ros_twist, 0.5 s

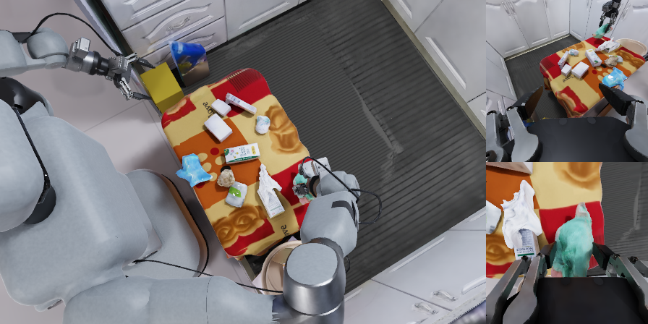R 527 -179 595, 3 18 -98, 99 -14 0, 63. L 252 330 728, 65 -43 -62, -55 -83 0, 100. Camera 269 -211 1700, 10 18 -98, 87 -50 0

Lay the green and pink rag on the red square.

right_twist: {linear: {x: 0.002, y: -0.004, z: -0.029}, angular: {x: 0.00, y: 0.00, z: 0.00}}
right_gripper: {position: 0.054}
left_twist: {linear: {x: 0.000, y: 0.000, z: 0.000}, angular: {x: 0.00, y: 0.00, z: 0.00}}
left_gripper: {position: 0.100}
